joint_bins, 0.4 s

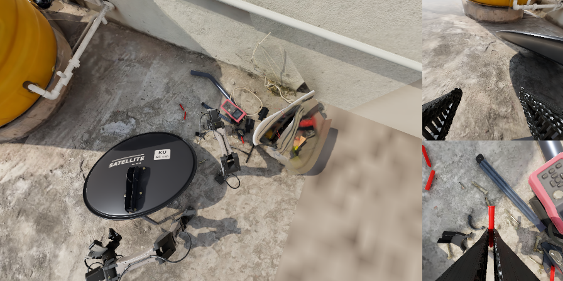R joints -32 92 68 -42 0 3, 318 -427 109, 33 -22 -92, -57 -82 -1, 9. L joints 63 91 94 -60 50 47, 278 497 297, 83 -4 -55, -2 -100 4, 94. Camera 95 -166 1301, 12 -12 -99, -74 -68 0

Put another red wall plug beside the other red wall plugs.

144 165 168 127 130 129 0 128 128 128 128 128 128 255
